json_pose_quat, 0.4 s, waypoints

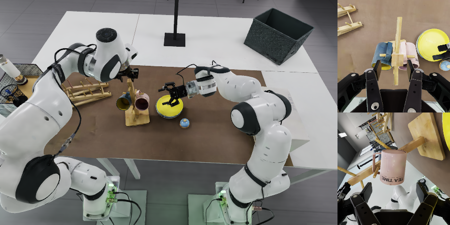R 484 65 181, -27 95 -15, -44 -26 -86, 87. L 458 231 353, 32 3 -95, 8 -100 0, 52. Camera -183 -1 1040, 55 1 -84, 4 -100 2
{"right": {"position": [0.484, 0.065, 0.181], "rotation": [0.600, -0.754, 0.092, 0.251], "gripper": 0.087}, "left": {"position": [0.458, 0.231, 0.353], "rotation": [0.008, -0.986, -0.037, -0.161], "gripper": 0.052}}

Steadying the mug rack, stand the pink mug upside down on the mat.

{"right": {"position": [0.484, 0.116, 0.157], "rotation": [0.638, -0.709, 0.120, 0.275], "gripper": 0.088}, "left": {"position": [0.468, 0.224, 0.323], "rotation": [0.006, -0.987, -0.036, -0.154]}}
